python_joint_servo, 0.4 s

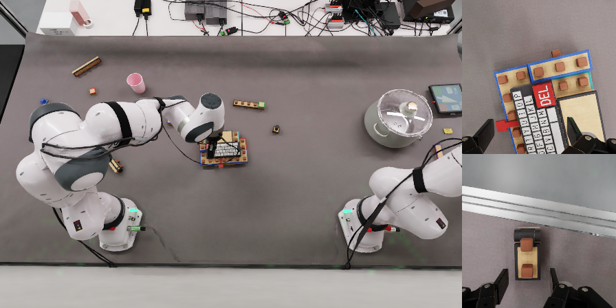R joints -52 36 -26 -107 22 138 -10, 152 -1142 38, -2 1 -100, -98 -19 2, 54. L joints -66 11 12 -133 -6 139 -132, 285 115 100, -7 4 -100, 99 -14 -7, 89. Camera -154 26 1214, 34 1 -94, 1 -100 -1
right.servo_j([-0.907, 0.634, -0.455, -1.864, 0.376, 2.407, -0.168])
right.gripper.move(0.054)
left.servo_j([-1.155, 0.189, 0.202, -2.321, -0.099, 2.427, -2.308])
left.gripper.move(0.089)

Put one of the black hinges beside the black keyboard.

right.servo_j([-0.933, 0.663, -0.436, -1.821, 0.397, 2.401, -0.185])
left.servo_j([-1.096, 0.059, 0.231, -2.404, -0.019, 2.281, -1.923])
left.gripper.move(0.088)
